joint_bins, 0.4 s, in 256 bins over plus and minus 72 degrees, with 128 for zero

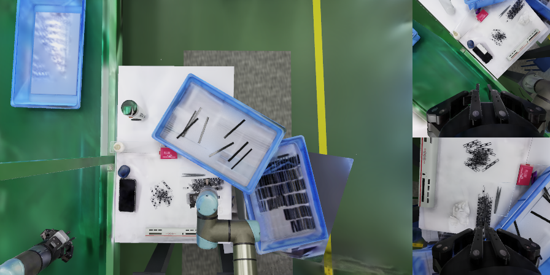R joints 90 -80 110 -120 -92 82, 513 -87 133, 0 -3 -100, 99 14 0, 7. L joints 104 -101 98 -88 -90 240, 369 440 349, 0 1 -100, -72 -70 0, 23. Camera 707 -73 1323, 4 0 -100, 0 -100 0

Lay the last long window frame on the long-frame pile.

128 138 138 107 128 133 19 128 128 128 128 128 128 66
